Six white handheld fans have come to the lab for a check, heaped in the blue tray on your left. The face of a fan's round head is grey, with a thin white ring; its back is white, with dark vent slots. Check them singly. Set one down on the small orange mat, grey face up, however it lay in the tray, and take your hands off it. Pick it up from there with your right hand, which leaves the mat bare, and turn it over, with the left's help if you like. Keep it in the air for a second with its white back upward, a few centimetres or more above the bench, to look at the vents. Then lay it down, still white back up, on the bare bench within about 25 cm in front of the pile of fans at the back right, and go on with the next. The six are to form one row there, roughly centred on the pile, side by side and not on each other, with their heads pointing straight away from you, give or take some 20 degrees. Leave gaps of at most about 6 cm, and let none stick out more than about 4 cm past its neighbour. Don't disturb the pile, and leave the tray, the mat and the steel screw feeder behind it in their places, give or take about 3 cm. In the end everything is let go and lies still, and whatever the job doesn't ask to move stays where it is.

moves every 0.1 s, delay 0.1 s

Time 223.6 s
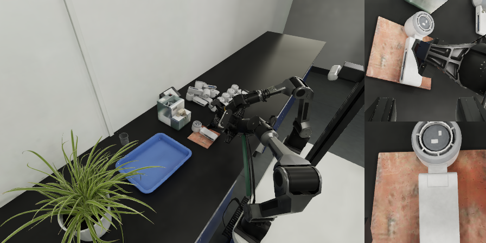C540 R540685466450583525553507584069 L550655432465560572546444569040

R501503501
R501502501
hold
hold
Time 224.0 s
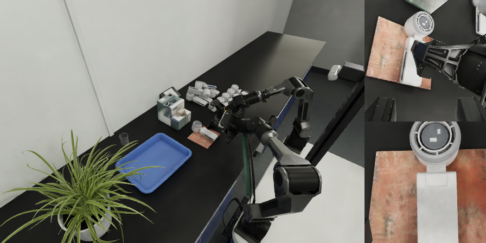C540 R541686467451583525553506584069 L550655432465560572546444569040

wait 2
R496508504500501498500
R491516508500502495500
R486523511500503493500
R486524514500504492500
R487523513500503494500
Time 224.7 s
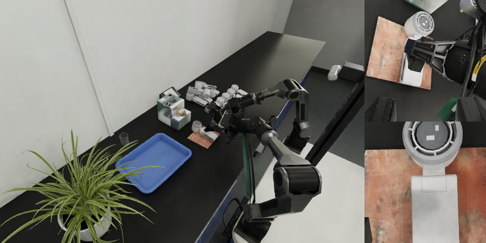C540 R537694469456586526555503583069 L550655432465560572546444569040

R489520512499503495500
R489515510
R489512508500501500500
R490508507
